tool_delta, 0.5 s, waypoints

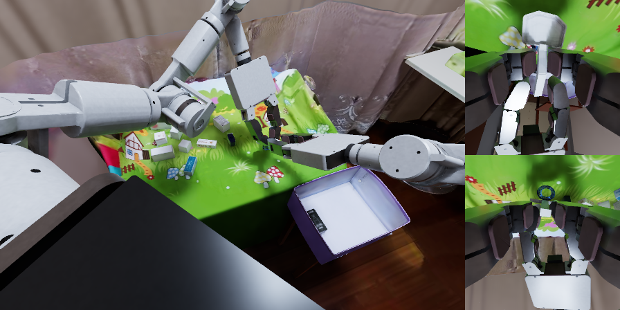R 155 578 506, -43 61 66, -88 -14 -45, 46. L 140 606 528, 35 82 -45, 77 1 63, 21. Base. Head 34 53. Camera 710, 0 79 61, 100 0 0

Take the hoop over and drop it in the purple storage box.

R501500504500500500475 L498500501500500500499 B500500501
